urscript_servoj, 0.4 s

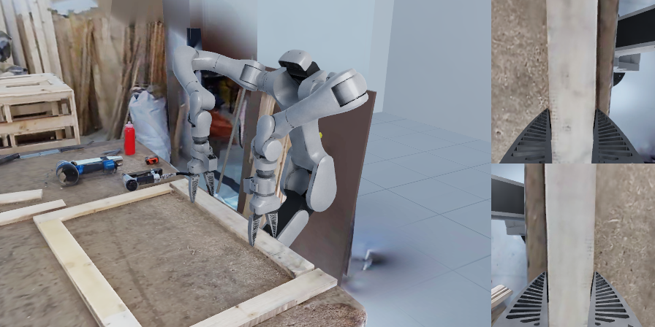R joints 47 -50 -133 -139 72 -64 12, 178 -189 49, -1 -3 -100, 100 -1 -1, 79. L joints -53 56 145 -141 -57 56 -21, 182 210 38, 0 -3 -100, -100 2 0, 79. Base. Camera 1047 1273 813, -56 -75 -34, -80 60 0
servoj([0.8254, -0.8775, -2.3200, -2.4346, 1.2548, -1.1208, 0.2149]) # right
rq_move(87) # right
servoj([-0.9318, 0.9854, 2.5274, -2.4529, -1.0028, 0.9744, -0.3591]) # left
rq_move(87) # left
set_base([0.000, 0.000, 0.0000])

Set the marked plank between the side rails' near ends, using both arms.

servoj([0.8289, -0.8691, -2.3218, -2.4301, 1.2613, -1.1151, 0.2065]) # right
rq_move(128) # right
servoj([-0.9321, 0.9855, 2.5295, -2.4497, -0.9977, 0.9742, -0.3580]) # left
rq_move(127) # left
set_base([0.000, 0.000, -0.0001])
